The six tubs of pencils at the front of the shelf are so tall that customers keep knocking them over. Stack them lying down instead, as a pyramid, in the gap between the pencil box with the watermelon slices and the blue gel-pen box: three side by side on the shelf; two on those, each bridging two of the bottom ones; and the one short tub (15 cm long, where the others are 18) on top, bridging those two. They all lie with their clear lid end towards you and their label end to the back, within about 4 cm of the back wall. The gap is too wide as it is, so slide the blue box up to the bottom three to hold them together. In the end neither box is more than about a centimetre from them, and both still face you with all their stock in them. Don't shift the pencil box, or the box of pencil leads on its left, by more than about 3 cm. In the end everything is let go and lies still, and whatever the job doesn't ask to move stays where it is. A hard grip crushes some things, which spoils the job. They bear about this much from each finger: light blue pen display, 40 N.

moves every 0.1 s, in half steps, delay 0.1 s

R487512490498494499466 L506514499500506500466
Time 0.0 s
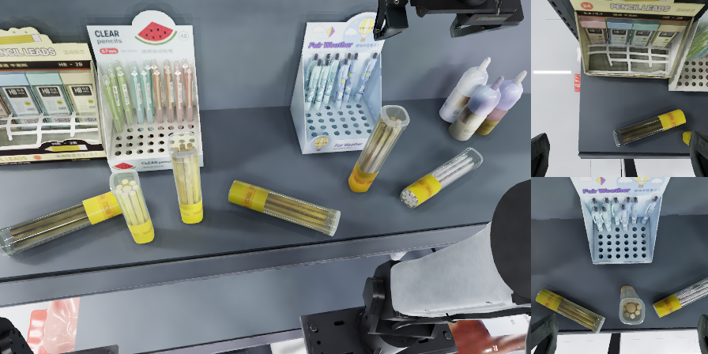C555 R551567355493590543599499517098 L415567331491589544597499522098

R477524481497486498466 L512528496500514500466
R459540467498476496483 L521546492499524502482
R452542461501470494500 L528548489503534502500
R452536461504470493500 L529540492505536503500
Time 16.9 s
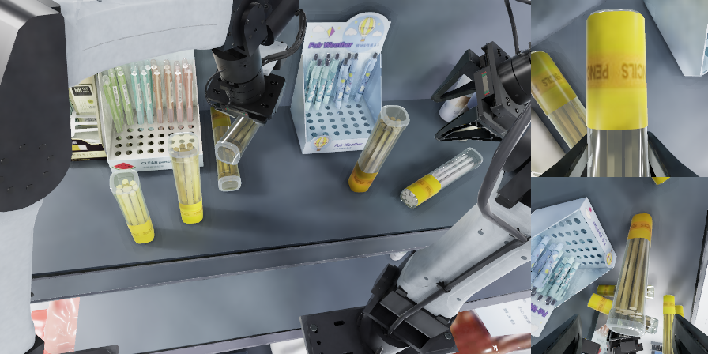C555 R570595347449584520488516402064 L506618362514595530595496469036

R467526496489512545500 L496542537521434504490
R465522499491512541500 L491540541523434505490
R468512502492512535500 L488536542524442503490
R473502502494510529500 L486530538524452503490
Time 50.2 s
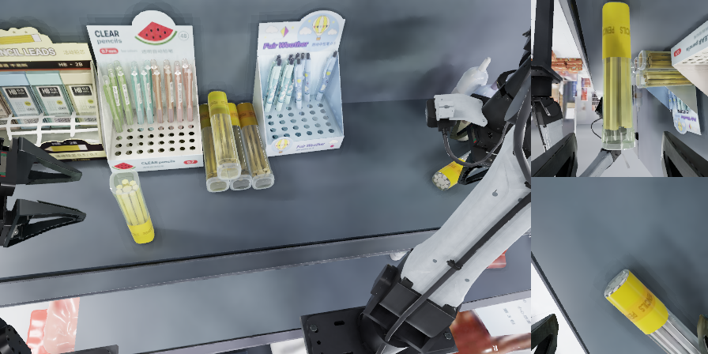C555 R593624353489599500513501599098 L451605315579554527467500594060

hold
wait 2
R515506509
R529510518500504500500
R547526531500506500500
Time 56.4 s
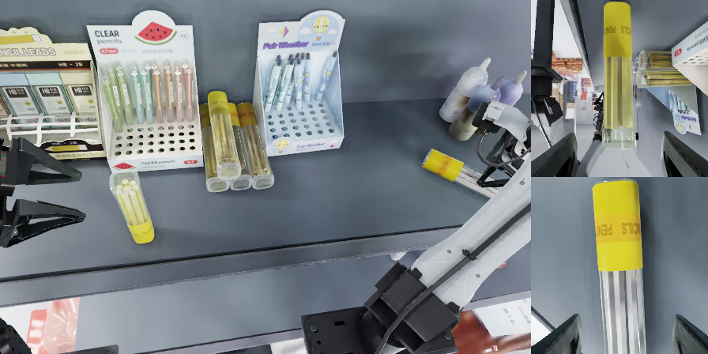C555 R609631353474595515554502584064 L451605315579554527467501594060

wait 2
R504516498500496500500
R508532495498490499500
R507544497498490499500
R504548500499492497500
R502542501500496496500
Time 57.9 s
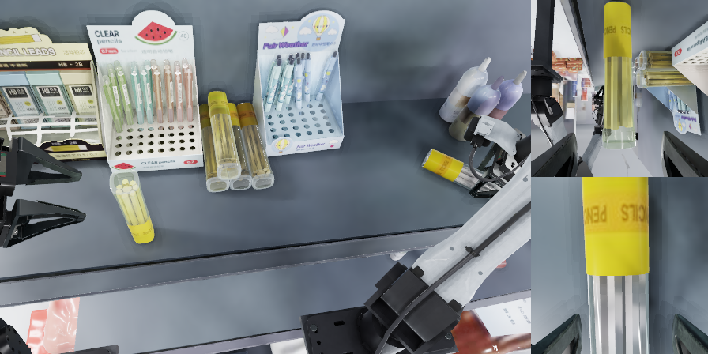C555 R610639353473595514551502586064 L451605315579554527467501594060

R499506497
R501504498499498497460
R501502498500498500460
R500500500500498500460
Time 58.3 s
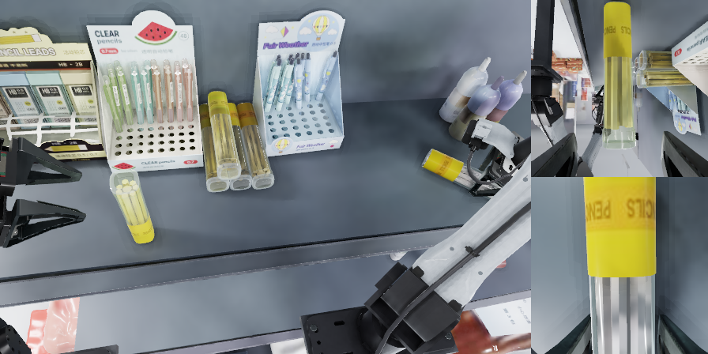C555 R610641352473596513550502586040 L451605315579554527467501594060

R500500500500500500465
R500500500500500500465
R500498500500500500465
R500474500
R500448500
R483422501500504500490
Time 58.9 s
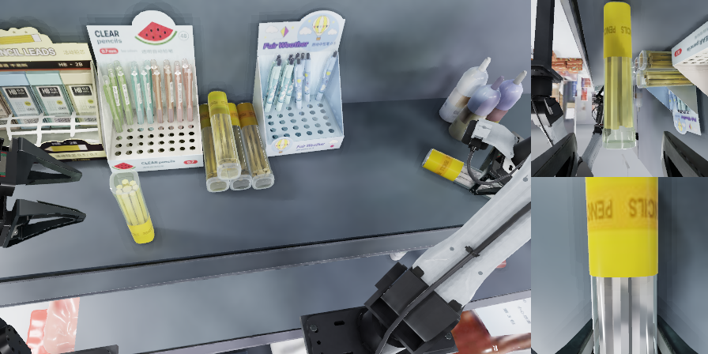C555 R610640352473596513550503586036 L451605315579554527467501594060

R469402504502508501490
R441400504504512500490
R425404503504514500490
R413418500504516505490
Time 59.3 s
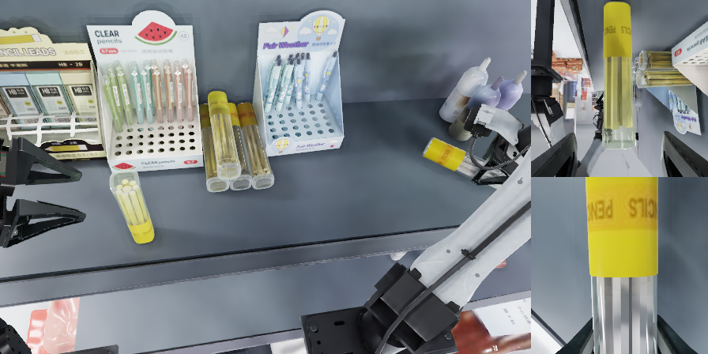C555 R606631353474596513551502586036 L451605315579554527467501594060

R433444498502516508490
R432456500502516508490
R425458500503516507490
R407452501505516508490
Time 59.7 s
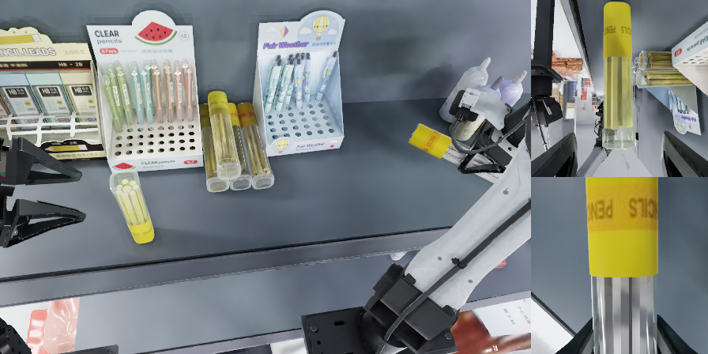C555 R595625352474596512555504584036 L451605315579554527467501594060

R431452509507514504490
R435454509510516504490
R428460507508518505490
R414460503506518506490
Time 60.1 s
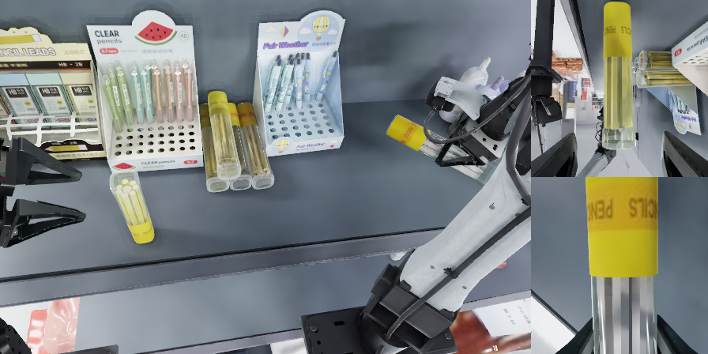C555 R584621352473596512557505582036 L451605315579554527467501594060

R433460510508514505490
R435462514511516505490
R428468510508518505490
R413468507508518505490
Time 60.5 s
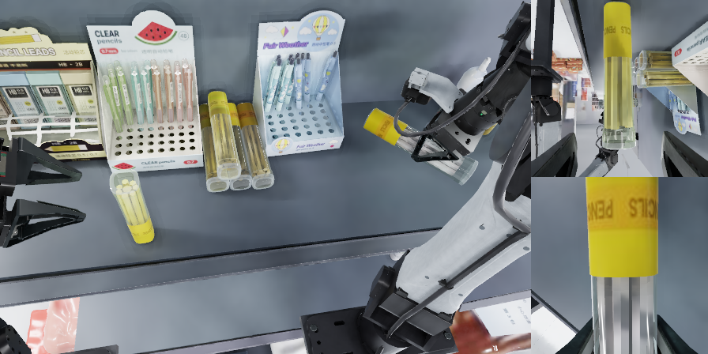C555 R572619352473595513560506580036 L451605315579554527467501594060

R434466511511514505490
R438466513511518505490
R433470513510520506490
R414470513510518506490
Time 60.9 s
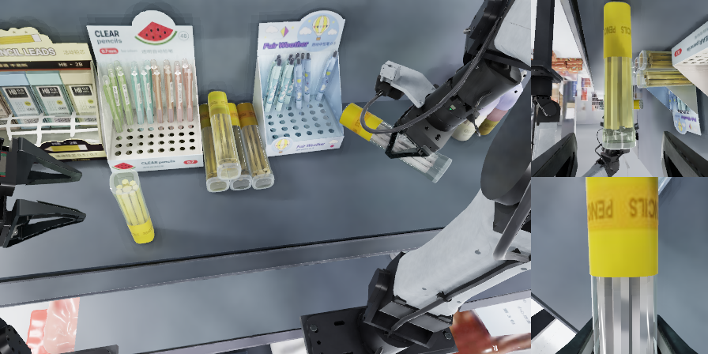C555 R561616351473595514563506578036 L451605315579554527467501594060

R436470512510516506490
R439470514511520505490
R437470515511522505490
R416470514511520505490
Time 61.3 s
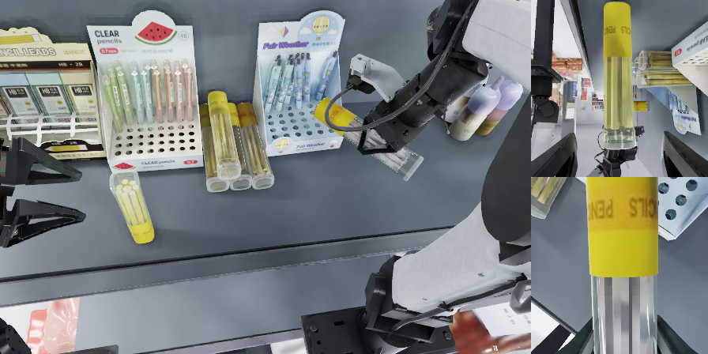C555 R549615351472595514565508575036 L451605315579554527467501594060

R439470514511516505490
R445472517511520505490
R441474520511524505490
R425472519513522506490
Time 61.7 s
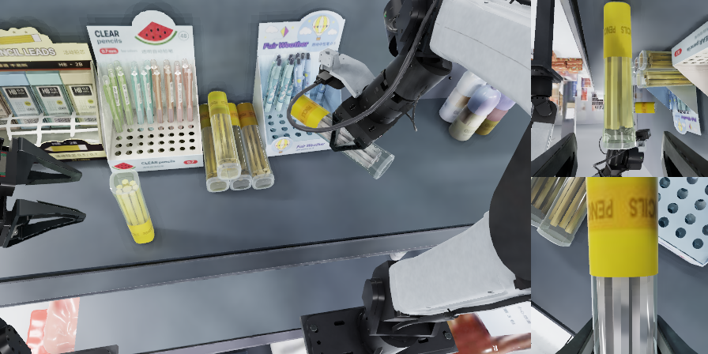C555 R538614351473595515568508573036 L451605315579554527467501594060

R415470520513524506490
R417470524515528507490
R419472528515530507490
R417474538515536507490
